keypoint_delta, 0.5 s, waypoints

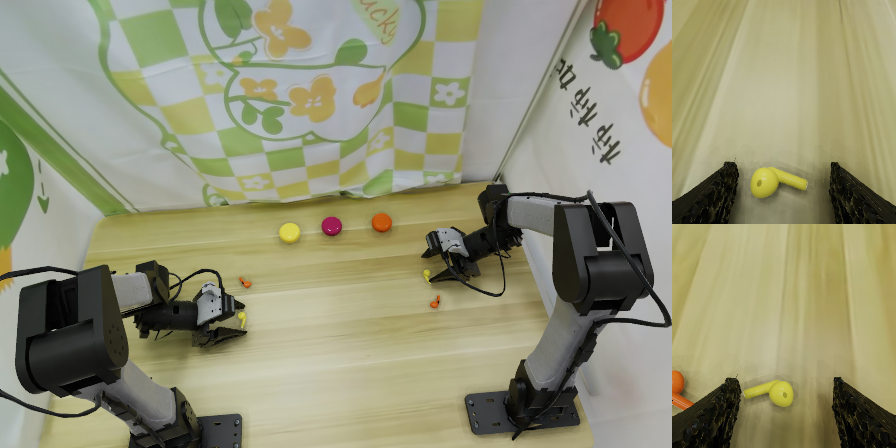R 202 825 398, -73 67 -11, -17 -2 99, 57. L -209 840 286, 80 58 13, 17 -1 -98, 57. Camera 855, -1 85 53, 100 1 0

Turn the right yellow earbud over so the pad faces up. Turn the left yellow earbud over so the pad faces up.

R500523493500495495500501485 L501507500501498505503498495
